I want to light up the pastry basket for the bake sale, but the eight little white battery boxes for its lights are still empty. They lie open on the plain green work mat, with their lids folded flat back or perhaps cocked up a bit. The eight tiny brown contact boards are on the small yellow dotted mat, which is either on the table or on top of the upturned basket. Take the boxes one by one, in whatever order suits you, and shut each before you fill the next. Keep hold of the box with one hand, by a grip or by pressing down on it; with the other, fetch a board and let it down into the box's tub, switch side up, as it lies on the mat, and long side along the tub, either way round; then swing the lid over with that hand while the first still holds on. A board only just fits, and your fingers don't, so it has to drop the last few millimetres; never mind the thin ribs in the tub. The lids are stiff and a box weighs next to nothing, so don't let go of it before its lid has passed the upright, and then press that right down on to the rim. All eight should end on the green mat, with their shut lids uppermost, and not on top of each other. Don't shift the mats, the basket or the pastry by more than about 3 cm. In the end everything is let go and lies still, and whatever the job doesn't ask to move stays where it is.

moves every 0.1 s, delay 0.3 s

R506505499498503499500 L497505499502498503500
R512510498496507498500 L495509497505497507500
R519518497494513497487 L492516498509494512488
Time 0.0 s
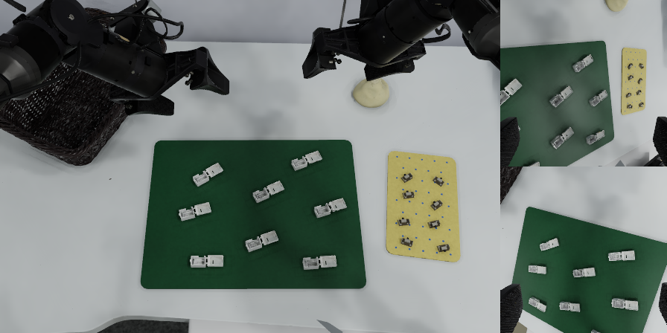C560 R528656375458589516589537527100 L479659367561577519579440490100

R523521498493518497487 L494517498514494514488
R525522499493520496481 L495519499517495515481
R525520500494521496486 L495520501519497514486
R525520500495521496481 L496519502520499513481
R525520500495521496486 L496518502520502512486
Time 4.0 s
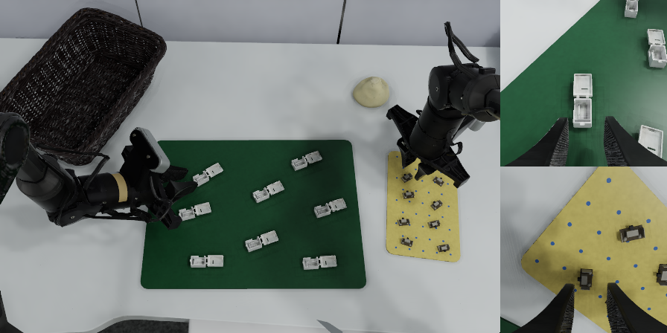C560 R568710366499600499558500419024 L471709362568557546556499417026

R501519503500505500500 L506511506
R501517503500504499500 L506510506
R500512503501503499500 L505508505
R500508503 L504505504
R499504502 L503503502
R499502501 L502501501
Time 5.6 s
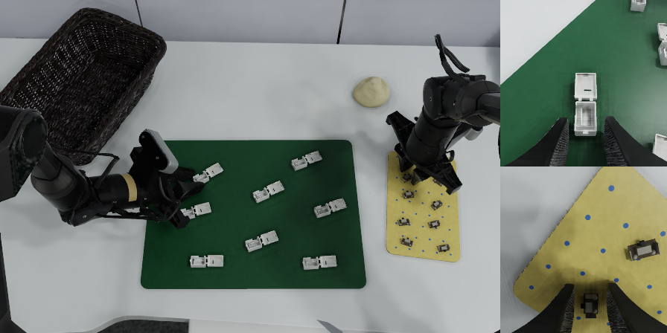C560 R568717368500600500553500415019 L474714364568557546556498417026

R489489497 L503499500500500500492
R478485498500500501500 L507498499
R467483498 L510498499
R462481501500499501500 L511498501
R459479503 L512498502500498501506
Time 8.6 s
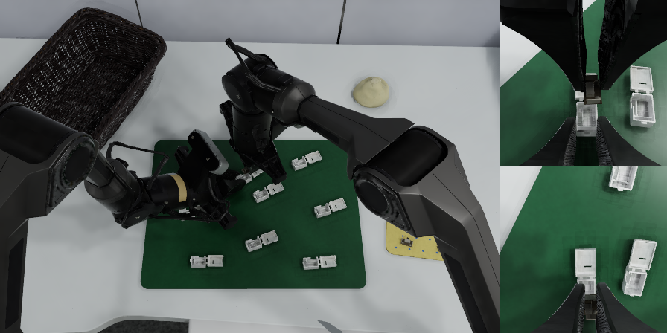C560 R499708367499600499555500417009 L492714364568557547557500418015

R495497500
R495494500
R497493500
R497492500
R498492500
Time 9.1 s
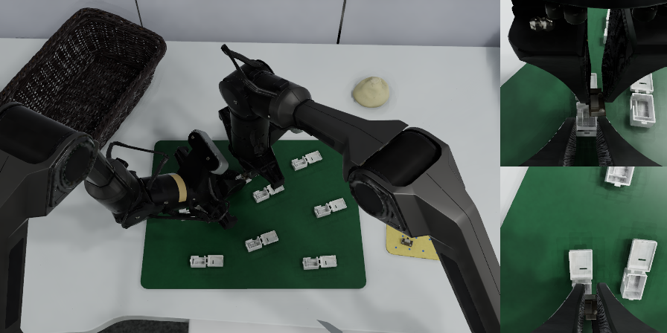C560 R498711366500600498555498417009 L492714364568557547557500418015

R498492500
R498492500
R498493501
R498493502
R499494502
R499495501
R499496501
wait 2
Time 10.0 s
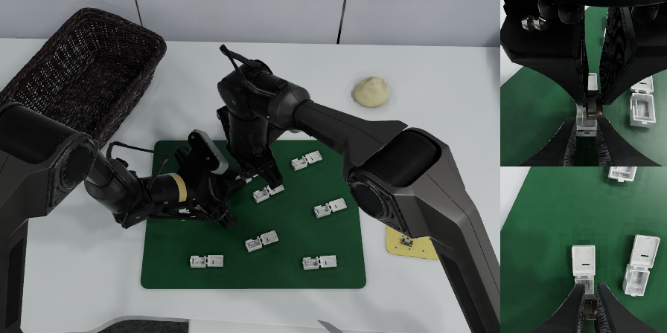C560 R498710366500600499555499417009 L492714365568557547557500418015

hold
hold
R501501502
R500502505
R500505504
R502511502
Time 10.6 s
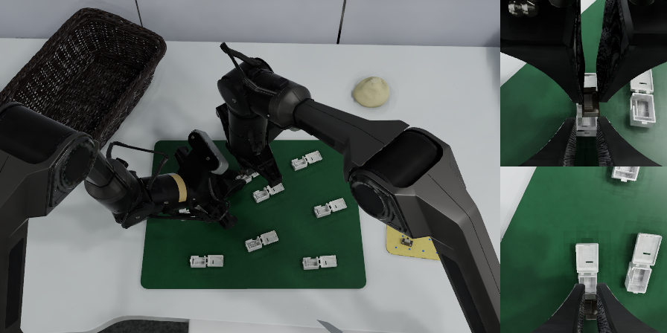C560 R497709367499600500555500417009 L492714365568557547557500418015

R504515500
R504517500
R504518500
R504517500
R504515500
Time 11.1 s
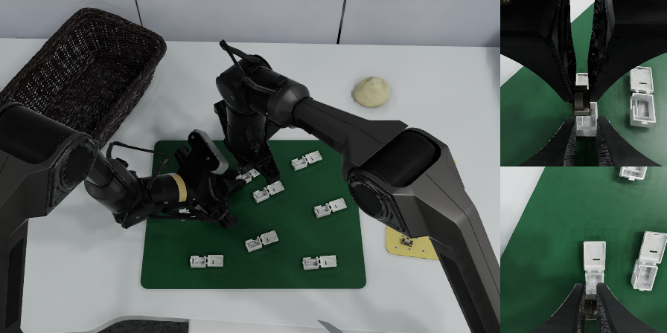C560 R496708368498600500555501417009 L492714365568557547557500418015

R504513500
R504511500
R504511500
R504510500
R504510500
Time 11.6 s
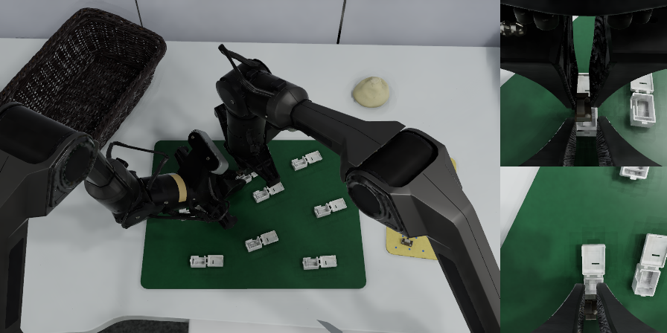C560 R496711367499600500555501417009 L492714365568557547557500418015

R503509499
R502508498
R501505498
R500503498
R499502499
R498497500
R498496501
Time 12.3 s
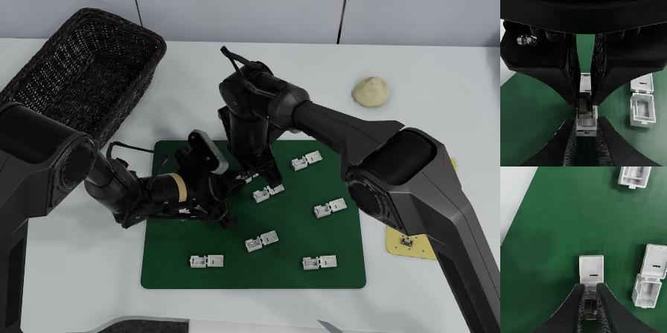C560 R498713368499600499555500416009 L492714365568557547557500418015

R498496501
R498496501
R498496501
R498496501
R498497501
R499497501
R499497501
R500498501
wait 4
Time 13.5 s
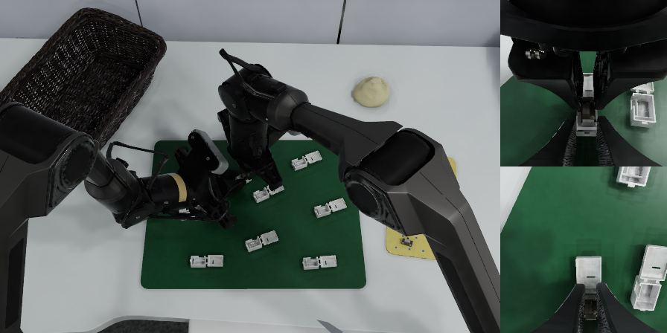C560 R498714367500600499555499417009 L492714365567557547557500418015

hold
R496494498
R492489496
R495492497
R500496499
R502499501
R502503501
R502506501
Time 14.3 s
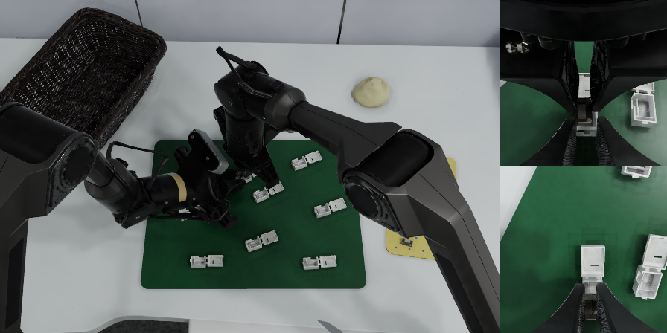C560 R496712367499600499556500417009 L492714365567557547557500418015

R502508501
R503507500
R503507500
R503507500
R503506500
R503506500
R503506500
R502505499
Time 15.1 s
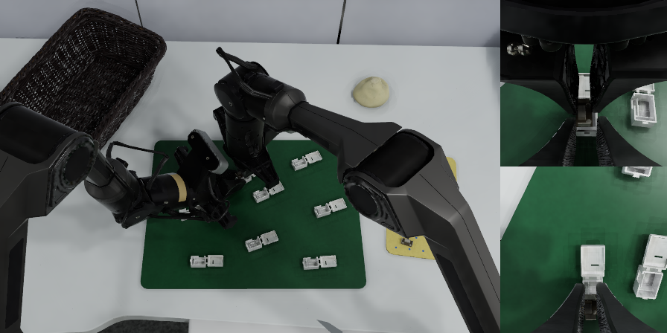C560 R496712367499600500556500417009 L492714365567557547557500418015

R502505499
R502504499
R502503499
R501502499
hold
hold
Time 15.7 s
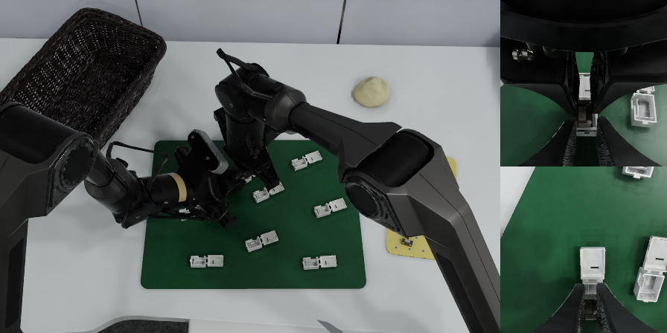C560 R496713367499600500556500417009 L492714365567557547557500418015

hold
hold
hold
R500499501
R501499502
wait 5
R500500500500500500519
R500500500500500500519
R505502504500499500510
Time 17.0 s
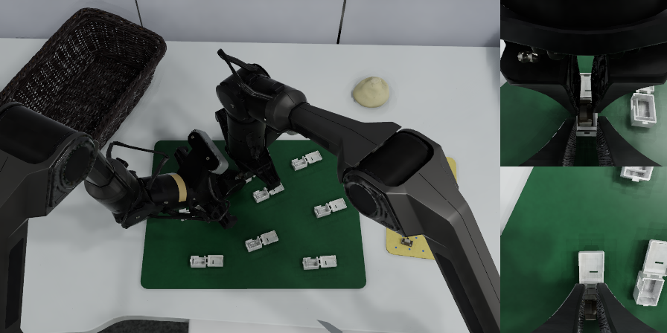C560 R497714367499600499556500417009 L492714365567557547557500418015

R511505507
R514507508
R514508507
R510506504
R507504502
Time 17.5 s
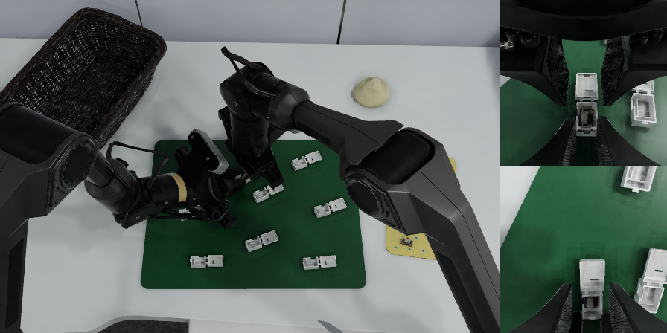C560 R498714368500600499555500417027 L492714365567557547557500418015

R504503500
R502502499
R501501498499498500488
R501501498499498500488
R500496497499498500494
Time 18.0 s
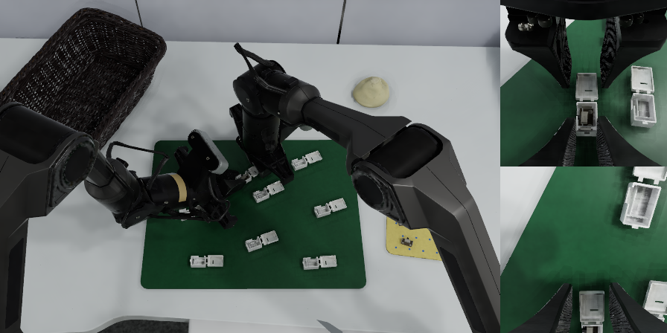C560 R502716371500600499555500417027 L492714365567557547557500418015

R500491498
R500486498
R498481498
R496479497
R494478496
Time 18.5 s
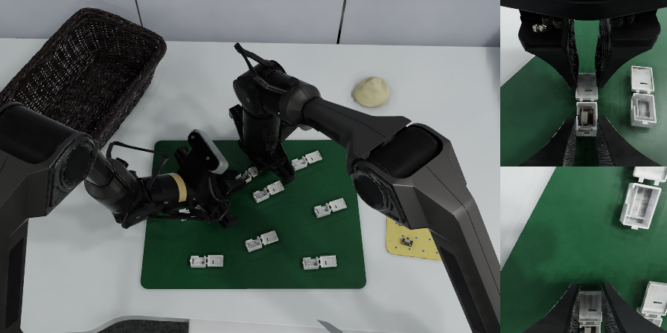C560 R503716371500600499556499417016 L492714365567557547557500418015

R491480494
R488482492
R490486493
R493489495
R499495500501500501511
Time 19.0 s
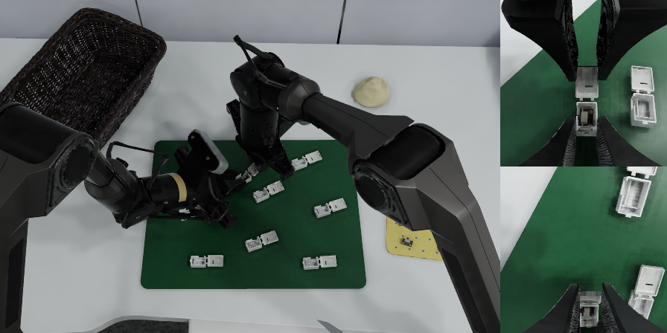C560 R502712370500600498557498418016 L492714365567557547557500418015

R503499503501500501511
R506501504501500501506
R507503504
R507502505
R504500504
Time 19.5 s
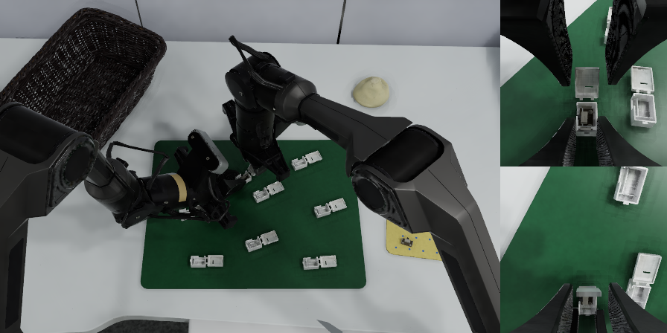C560 R500710369500600498557498418026 L492714365567557547557500418015

R504500503
R504502503
R505503503
R504502502
R503501500
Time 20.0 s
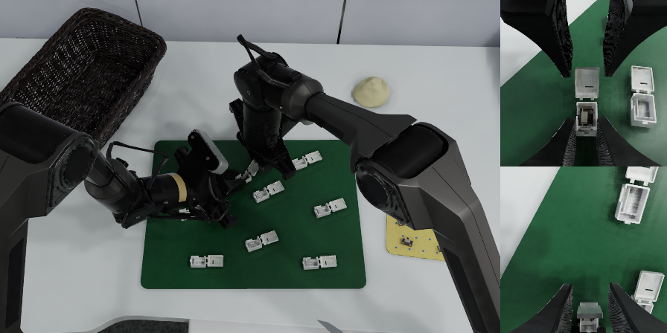C560 R503712371499600498556499417026 L492714365567557547557500418015

hold
hold
hold
hold
hold
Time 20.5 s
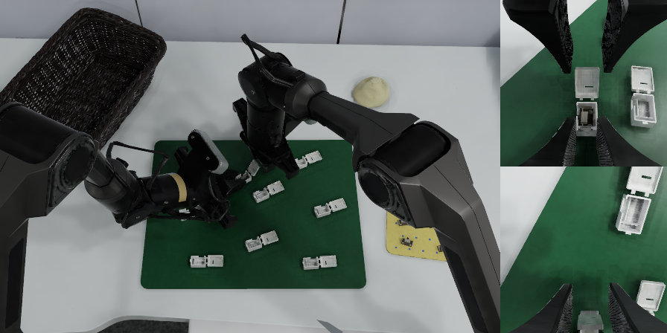C560 R504713372499600499556499417026 L492714365567557547557500418015

hold
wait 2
R499499501500500500480
R499499501500500500480
R495500498501501500492
R490500497
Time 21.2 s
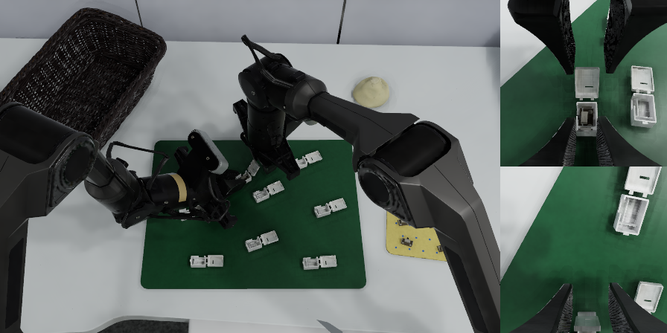C560 R504713371499600498557499418020 L492714365567557547557500418015

R487499494
R486498492
R486497491
R486496491
R486498492
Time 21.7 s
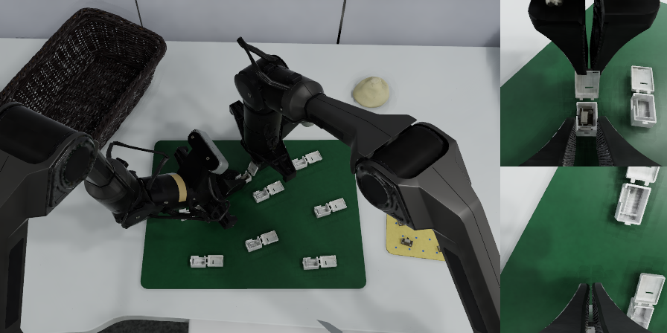C560 R503713370499600499557499418003 L492714365567557547557500418015

R486500492
R490505492
R493510493
R497510495
R498509497
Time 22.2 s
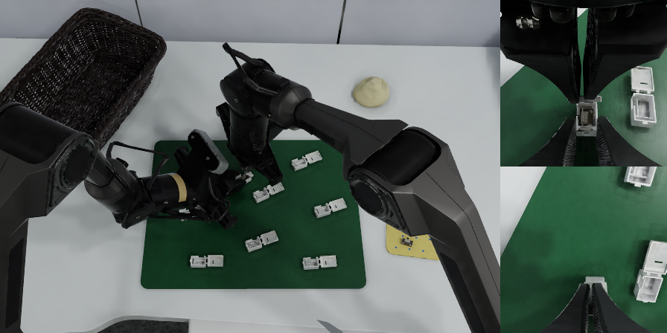C560 R497711368497600500557502418003 L492714365567557547557500418015

R499507498
R499507498
R499506498
R499506498
R499508498 L500500500500500500515
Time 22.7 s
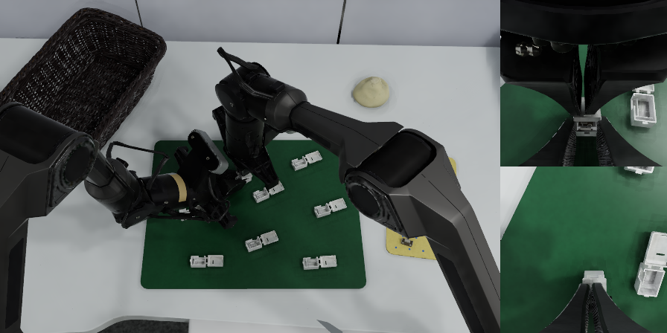C560 R496712367498600500556501417003 L492714365567557547557500418015

R499509497 L500499500500500500515
R499510497 L498497499500500499509
R500509499 L497495498
R501506499 L496493497
R502506499 L495491497
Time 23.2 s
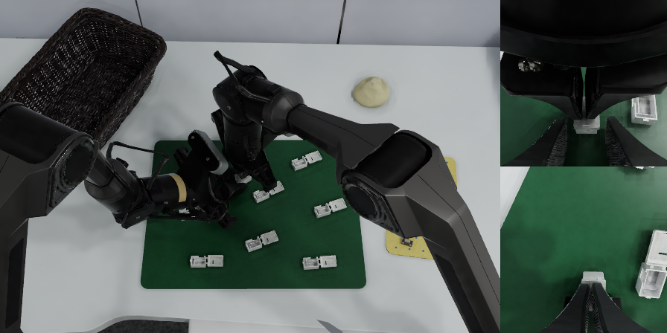C560 R495713366499600500556500417003 L492715364567558547557500418029

R502506499 L497490499
R502506499 L499490500
R502506499 L501491502
R502506499 L501491502
R502505499 L501491502
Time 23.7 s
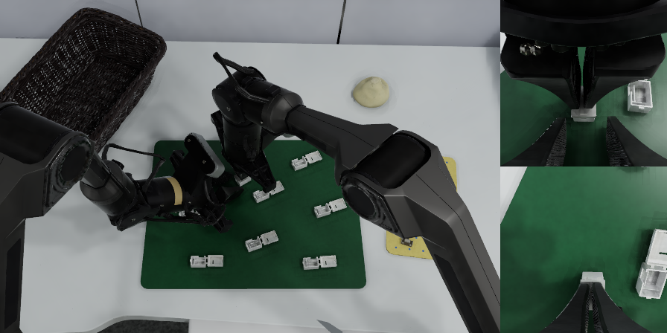C560 R495714366499600500556500417003 L490715363566559546557500418029

R502505499 L501491502
R501505499 L501493502
R501505499 L501496501
R501505499
R501505499
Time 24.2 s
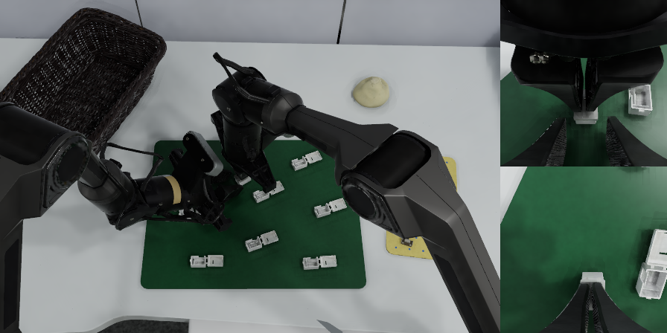C560 R495714366499600500556501417003 L490714363567558546557500418029

R501505499
R501505499
R501505499
R501498499 L500499499
R501492499 L500498499
R504488501 L501497498501501500500
R505483503 L501497497
R517483500499501499500 L502497496500502501500
R528483497498503498500 L502496496
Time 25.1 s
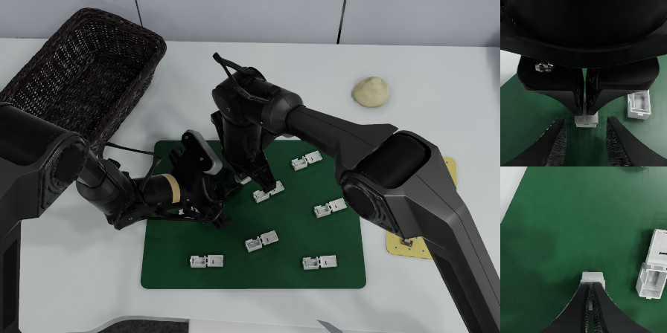C560 R495714366499600500556501417003 L490712363568557547557499418029

R537485495498505498520 L503496495501503501500
R540486495499507499520 L502498493
R540488495500508500510 L503498492
R538488495501508501500 L503497492500503501500
R538489495502509501500 L504497493500503501500
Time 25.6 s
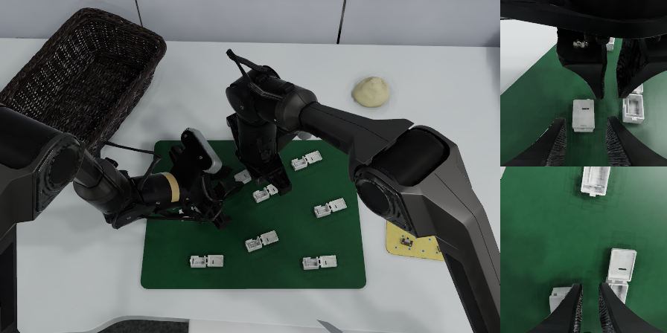C560 R504712363503600495553495415017 L491710363569556547556500417029

R538489495502509501500 L504498493500503501500
R538490494502509502500 L504499492500503501500
R538490494502509502500 L504499491499503501500
R538491494503509502500 L505499492499503501500
R538491494503509502500 L506500492499503501500
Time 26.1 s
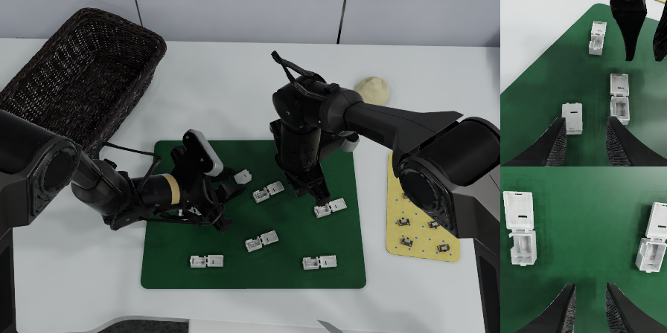C560 R520711358503600494544494410022 L492708360570555545554501416029

R538492494503509502500 L506502493499503502500
R538493494503509502500 L505502493499502502500
R538493493504509502500 L505503494499502502500
R538494493504509501500 L505504495
R537494493504508501500 L505505495499503501500
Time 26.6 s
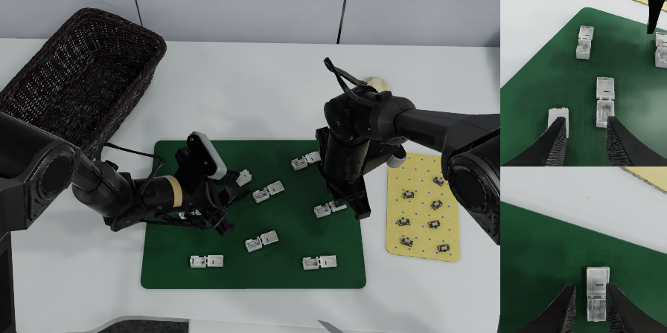C560 R536711353501600495532495406022 L494707358572555542551500414029

R536495494504508501500 L505506496499503502500
R525494497504505501500 L503506497
R522495498503504501500 L504506498
R521495499503503501500 L504506500
R521495499503503501500 L503507500
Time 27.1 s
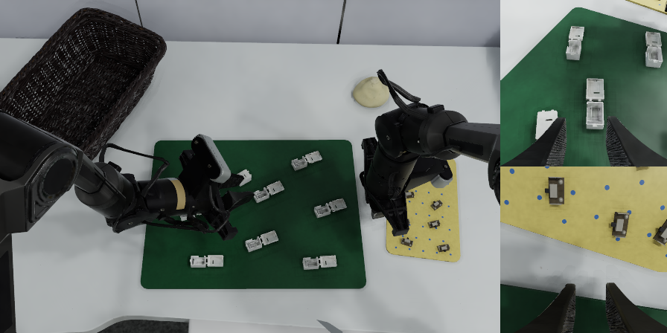C560 R551712348500600497520498402022 L495707356573556540549500413029

R518495499503503501500 L503507501
R515495500503502501500 L502507502
R512496500 L502506502
R510496501502501500500 L502506503500501501500
R509496501 L503506503
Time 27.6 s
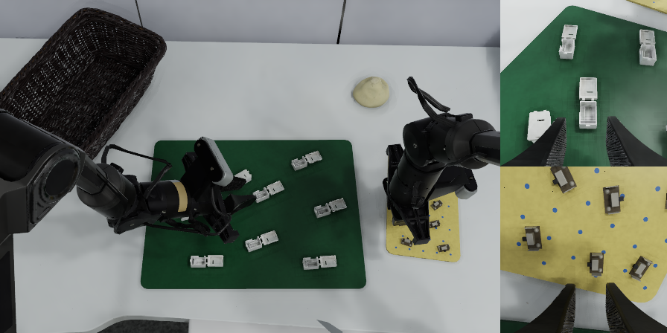C560 R559712346499600499515499401022 L496707355573556539547500412029

R509496501501501500500 L503505503
R510496501 L502504502
R509495501 L502504500
R506494502 L502503500
R503494503 L502502500
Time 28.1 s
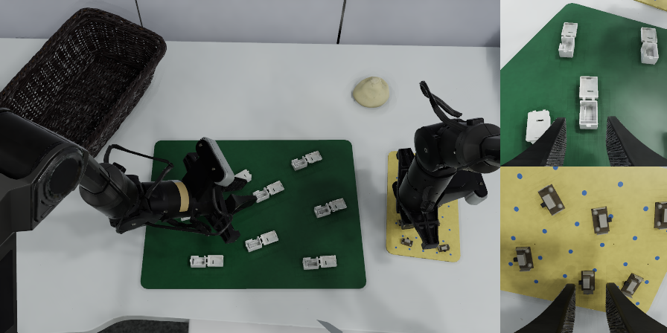C560 R562713345499600499512499401022 L496708356573556539547499412029

R502494503 L501501501
R502493503
R502493503
R502495502
R501497502
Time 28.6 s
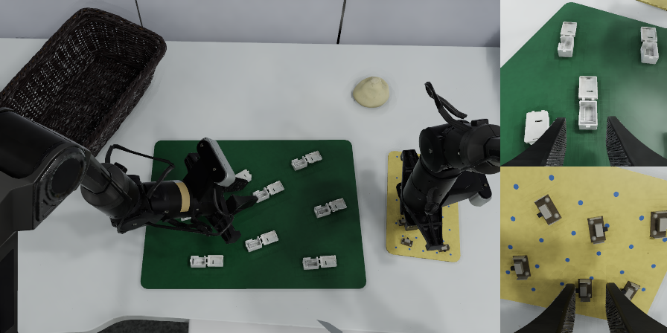C560 R564714344499600499512499401022 L497709356573556538547499412029

R500498501
hold
hold
hold
hold
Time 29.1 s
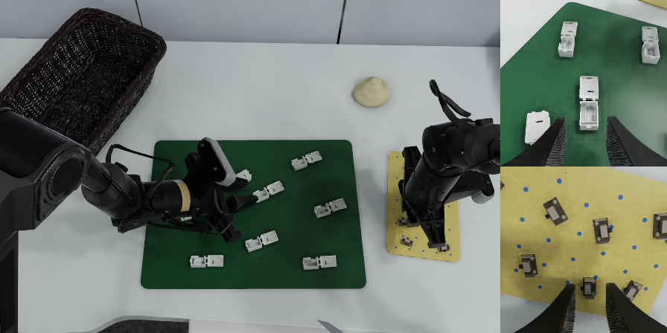C560 R564712345499600501513501401022 L497709356573557538547500412029

R499505501 L503506501
R499511501 L506511502499500500500
R498514501499499499500 L507512502
R498517499 L507509503
R499514498 L505505504
R498511499 L504503504
R498509497 L503500504
R498507497 L502498503
